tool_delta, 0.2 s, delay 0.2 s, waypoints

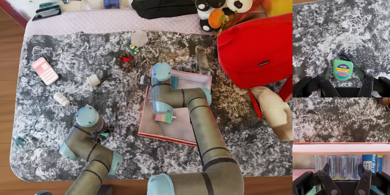R 61 1058 263, 0 100 0, 19 0 98, 69. L -220 1052 58, -2 99 -10, -99 0 16, 72. Camera 1097, 0 98 21, 100 0 0

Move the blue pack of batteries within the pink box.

R500501517500500498459 L500500500500500500499
